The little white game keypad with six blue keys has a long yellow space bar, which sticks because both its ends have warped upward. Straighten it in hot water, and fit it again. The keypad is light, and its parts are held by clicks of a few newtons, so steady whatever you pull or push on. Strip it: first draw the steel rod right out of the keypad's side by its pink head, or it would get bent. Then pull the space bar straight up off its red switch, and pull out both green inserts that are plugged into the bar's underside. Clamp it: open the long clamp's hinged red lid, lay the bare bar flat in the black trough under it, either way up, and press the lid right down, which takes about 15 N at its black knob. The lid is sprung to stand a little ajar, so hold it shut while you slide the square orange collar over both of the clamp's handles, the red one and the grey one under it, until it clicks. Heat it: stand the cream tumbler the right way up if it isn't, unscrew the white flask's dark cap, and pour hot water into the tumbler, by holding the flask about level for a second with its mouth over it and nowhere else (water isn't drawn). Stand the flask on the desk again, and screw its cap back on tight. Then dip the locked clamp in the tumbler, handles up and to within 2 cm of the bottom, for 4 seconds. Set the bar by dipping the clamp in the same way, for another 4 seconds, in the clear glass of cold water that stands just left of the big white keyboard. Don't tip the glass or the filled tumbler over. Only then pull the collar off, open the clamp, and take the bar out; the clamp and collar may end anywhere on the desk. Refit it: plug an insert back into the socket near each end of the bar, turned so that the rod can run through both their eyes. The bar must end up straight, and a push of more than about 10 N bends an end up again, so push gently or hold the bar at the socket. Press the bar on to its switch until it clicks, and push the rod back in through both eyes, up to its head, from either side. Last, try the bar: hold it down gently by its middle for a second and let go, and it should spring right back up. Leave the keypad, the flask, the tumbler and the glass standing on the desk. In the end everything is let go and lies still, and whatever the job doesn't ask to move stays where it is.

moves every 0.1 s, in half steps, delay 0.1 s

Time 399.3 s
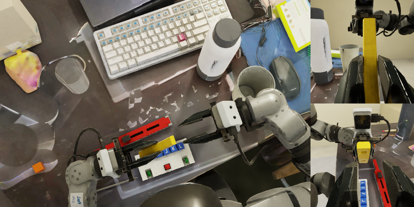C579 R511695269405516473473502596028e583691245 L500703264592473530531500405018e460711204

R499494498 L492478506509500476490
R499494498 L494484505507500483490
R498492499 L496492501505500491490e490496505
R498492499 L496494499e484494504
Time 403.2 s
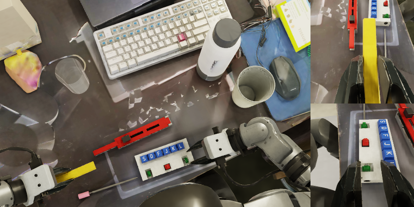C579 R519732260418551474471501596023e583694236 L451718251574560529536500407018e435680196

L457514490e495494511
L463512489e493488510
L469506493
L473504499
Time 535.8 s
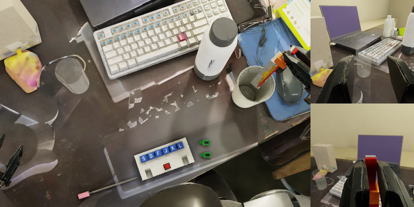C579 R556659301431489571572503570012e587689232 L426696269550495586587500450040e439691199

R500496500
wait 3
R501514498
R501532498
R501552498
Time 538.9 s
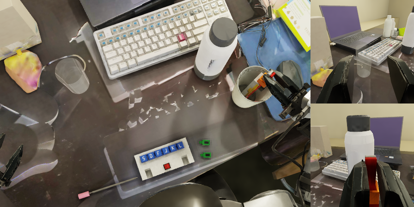C579 R557694301432488572573502569012e572704225 L426696269550495586587500450040e439691199

R490500497
R490500497
R490500497
R490500497
R492500498
R494500498
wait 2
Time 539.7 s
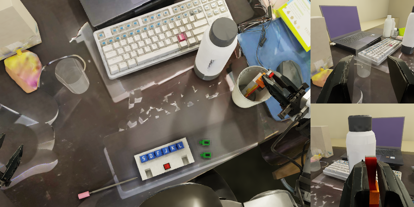C579 R556694301431488572572502569012e571704225 L426696269550495586587500450040e439691199

hold
hold
hold
hold
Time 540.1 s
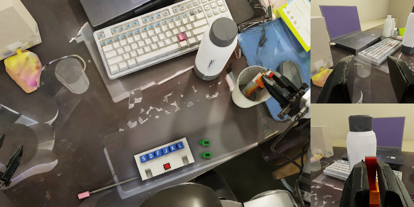C579 R556694301431488572572502569012e571704225 L426696269550495586587500450040e439691199

hold
hold
hold
hold
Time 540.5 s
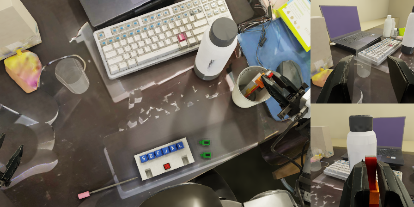C579 R556694301431488572572502570012e571704225 L426696269550495586587500450040e439691199

hold
hold
hold
hold
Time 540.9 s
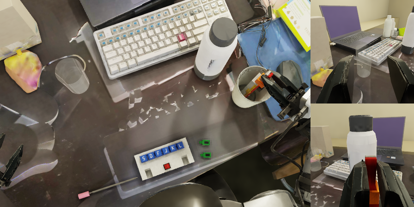C579 R556694301431488572572502570012e571704225 L426696269550495586587500450040e439691199

hold
hold
hold
hold
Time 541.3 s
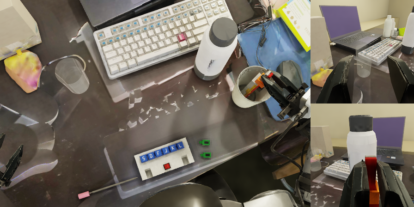C579 R556694301431488572572502570012e571704225 L426696269550495586587500450040e439691199

hold
hold
hold
hold
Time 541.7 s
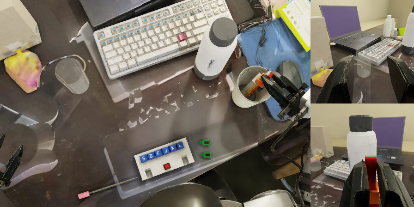C579 R556694301431488572572502570012e571704225 L426696269550495586587500450040e439691199

hold
hold
hold
hold
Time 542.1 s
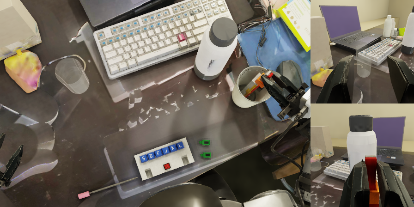C579 R556694301431488572572502570012e571704225 L426696269550495586587500450040e439691199

hold
hold
hold
hold
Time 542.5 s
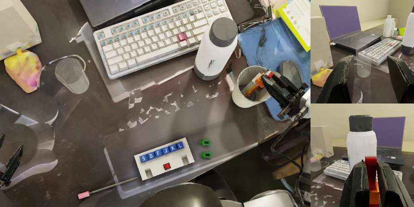C579 R556694301431488572572502570012e571704225 L426696269550495586587500450040e439691199

hold
hold
hold
hold
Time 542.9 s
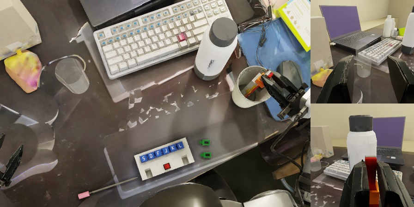C579 R556694301431488572572502570012e571704225 L426696269550495586587500450040e439691199

hold
hold
hold
hold
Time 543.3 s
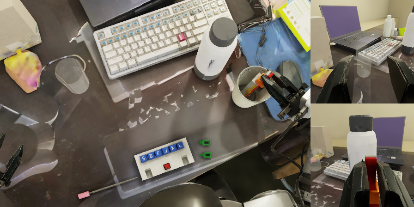C579 R556694301431488572572502570012e571704225 L426696269550495586587500450040e439691199

hold
hold
hold
R500468500
R500436500
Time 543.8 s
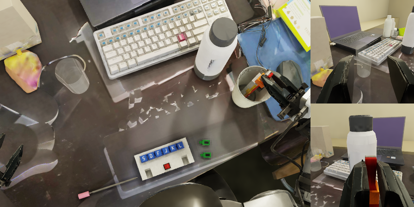C579 R556694301431488571572503570012e572703225 L426696269550495586587500450040e439691199

R502410501
R502404501
R502406501
R504406501
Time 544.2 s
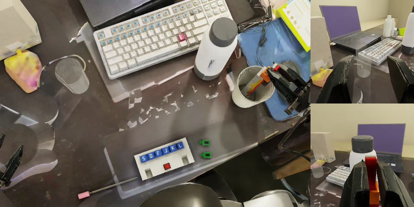C579 R556680301430489571571502570012e578699226 L426696269550495586587500450040e439691199

R506406502
R506404502
R502404501501500502490
R501406498
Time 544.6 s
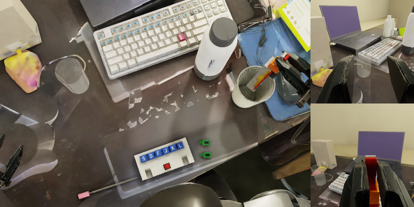C579 R555665301430490570571502571012e584692230 L426696269550495586587500450040e439691199

R475436493501486502490
R451466488501472504490
R459488490501476504490e496500530
R451498490499474502490e493504531
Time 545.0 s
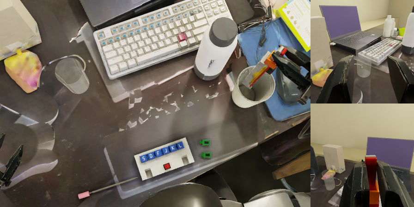C579 R549655299422489562562502578012e587687236 L426696269550495586587500450040e439691199

R441500489499470502490
R448502491500474500490
R445502497500478500490
R438500499502482501490
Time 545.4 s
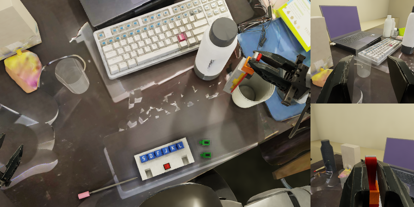C579 R538656297413489548548503588012e586687242 L426696269550495586587500450040e439691199

R421498498502478501490
R450498500499486502490
R450500508
R442498514
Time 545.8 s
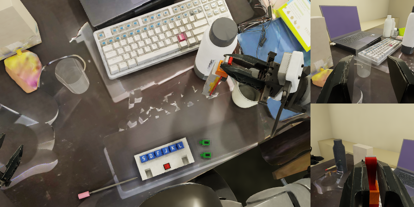C579 R527656296408489537537503593012e584688248 L426696269550495586587500450040e439691199

R423496513
R447498512
R446500516499504502490
R438498520501508502490
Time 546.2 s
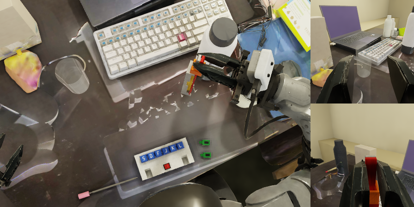C579 R515657297407489536536503593012e580688254 L426696269550495586587500450040e439691199

R423496522501508502490
R448500520502510501490
R449502525501512498490
R440500527502512501490
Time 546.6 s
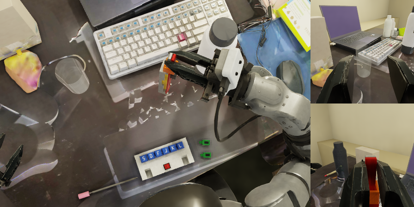C579 R503657298408489537537503593012e573689262 L426696269550495586587500450040e439691199

R424496526502512501490
R447502524500512500490
R449502527502514499490
R439498530502514501490
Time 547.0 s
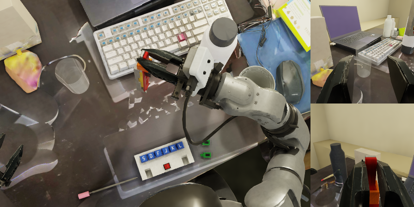C579 R491658300409490540540503592012e564690268 L426696269550495586587500450040e439691199

R425494530504514501490
R447496526502514501490
R448496529504516499490
R439490530504518501490
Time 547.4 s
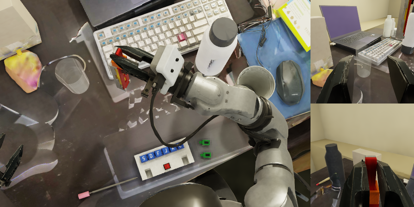C579 R480659302411491544544503590012e554690272 L426696269550495586587500450040e439691199

R423488530506518502490
R447490526506516502490
R449490527506516502490
R440486527506516502490
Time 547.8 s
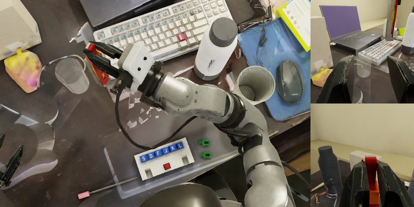C579 R468660305414492550550503586012e543689274 L426696269550495586587500450040e439691199

R428482525505516504490
R446486522506514502490
R459490526508512502490
R465488521508508502490
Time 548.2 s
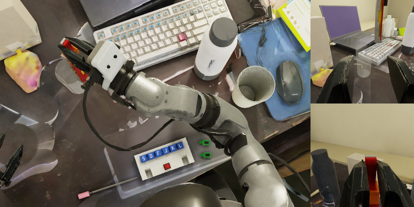C579 R457661307417493555555503583012e534687273 L426696269550495586587500450040e439691199

R466482515508506502490
R476480510508504502490
R481480509509504505490
R483480508509504505490
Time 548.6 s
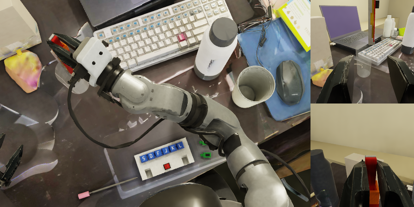C579 R452662310418493557557503582012e530686273 L426696269550495586587500450040e439691199

R481476507509504505490
R480476503510502503490
R482476505508502502490
R482478503508502502490
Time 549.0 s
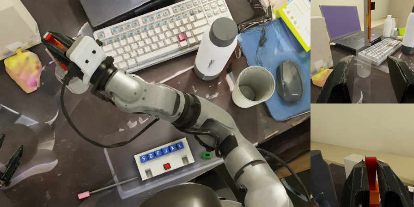C579 R450663311419493558558503582012e527685272 L426696269550495586587500450040e439691199

R487476502509502505490
R492474500509500505490
R496472499509500505490
R497472497509500505490
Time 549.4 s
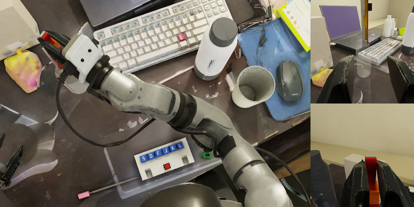C579 R448664311419493558558503582012e526684272 L426696269550495586587500450040e439691199

R498472499509502505490
R498472499510502503490
R498474499508502502490
R499474498508502502490
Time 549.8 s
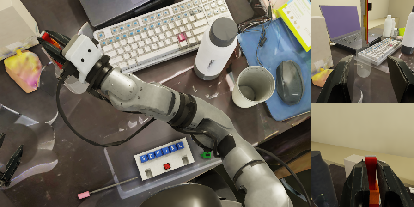C579 R448663311419493558558503582012e526684272 L426696269550495586587500450040e439691199

R498474499508502502490
R497472497509502505490
R497472497509500505490
R497472497509500505490
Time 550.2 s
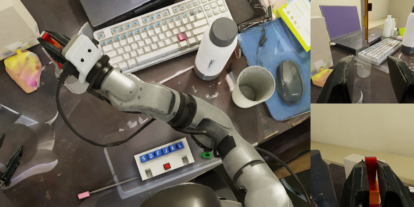C579 R448664311419493558558503582012e526684272 L426696269550495586587500450040e439691199

R498474499508502502490
R498474499508502502490
R498474499508502502490
R498472499508502502490
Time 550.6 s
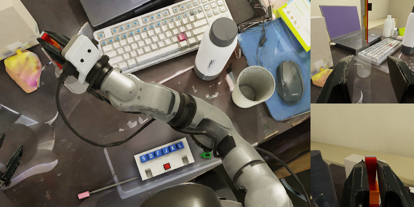C579 R448664311419493558557503582012e526684272 L426696269550495586587500450040e439691199

R498472499507502504490
R498472499507502504490
R499472498509500505490
R499474498507500504490
R498472499507502504490
R498474499507502504490
R498474499507502504490
R498474499507502504490
R498474499507502504490
R498474499507502504490
R498486499507502504490
R500500500507500504490
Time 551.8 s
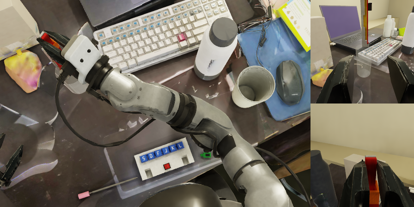C579 R448663311419493558558503582012e526685272 L426696269550495586587500450040e439691199

R500514500508500502490
R498524499506500502490
R500538500508502502490
R498550499508500502490
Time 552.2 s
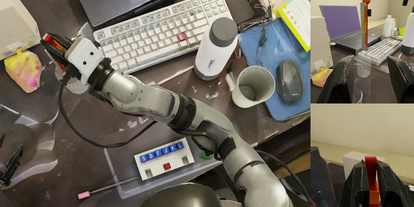C579 R448669312419492558558503581012e527687270 L426696269550495586587500450040e439691199

R495560494508500502490
R493554494508498502490
R493532494508498502490
R495522496508498502490
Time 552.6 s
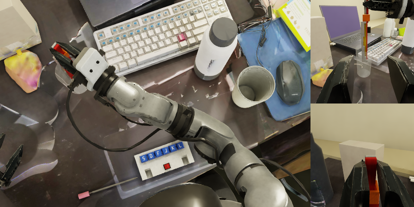C579 R449681312420492559559503581012e528693267 L426696269550495586587500450040e439691199

R493520494508498502490
R494522492506498502490
R493518494506500500490
R493510494506498502490
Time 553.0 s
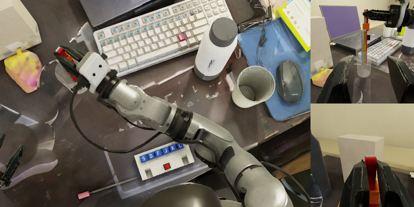C579 R449687313420492559559503581012e528695265 L426696269550495586587500450040e439691199

R492506491506498502490
R494500492506498502490
R492498491506498502490
R492500491506496502490
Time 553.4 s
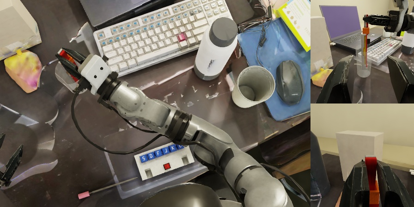C579 R449690313420492560560503580012e528696264 L426696269550495586587500450040e439691199

R492504491506496502490
R492504491506498500490
R492496491506498502490
R490492491506498502490
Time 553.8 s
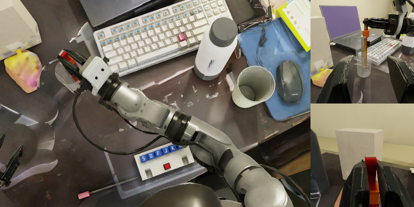C579 R449693313420492560560502580012e528696263 L426696269550495586587500450040e439691199

R492488491506496502490
R492488491506496502490
R492486491506496502490
R492486491506498502490
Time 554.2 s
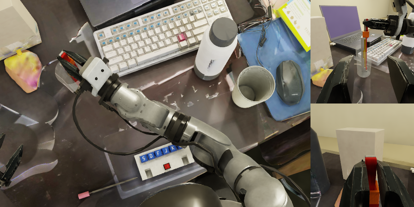C579 R449693313420491559559502581012e527696263 L426696269550495586587500450040e439691199

R493488494
R493488494
R492488491
R492486491
R492486491506498502490
R492486491506498502490
R492486491506498502490
R492486491506498502490
R492486491506496502490
R492488491
R493488494
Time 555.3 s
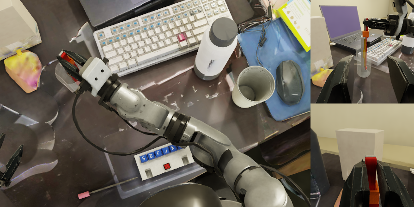C579 R449693312420491559559502580012e527696263 L426696269550495586587500450040e439691199

R495490494
R495490494
R495490494
R495490494
R495492496
R495492496
R495492496
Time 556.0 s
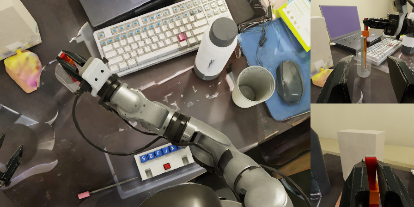C579 R449693312420490559559502581012e527696263 L426696269550495586587500450040e439691199

R495490494
R495490494
R495494494
R495498494
R495498496
R495500496
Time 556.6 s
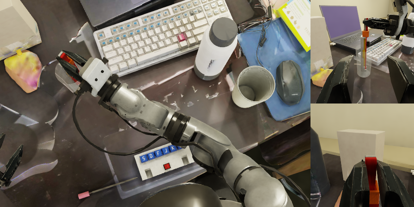C579 R449693312420490559559501581012e527696263 L426696269550495586587500450040e439691199

R495498496
R495494494
R495494494
R495494496
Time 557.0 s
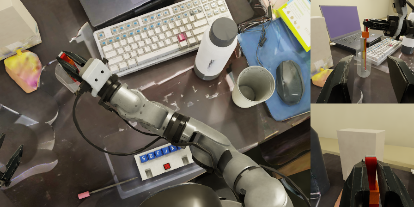C579 R449693312420490558559501581012e527696263 L426696269550495586587500450040e439691199

R495494496
R497494497
R497494497
R495494494
R495494494
R495494496
R495494496
R497494497
R497494497
R497494497
R495494496
R497494497
R497494497
R497494497
R497494497
R497494497
R497494497
R497494497
R497496497
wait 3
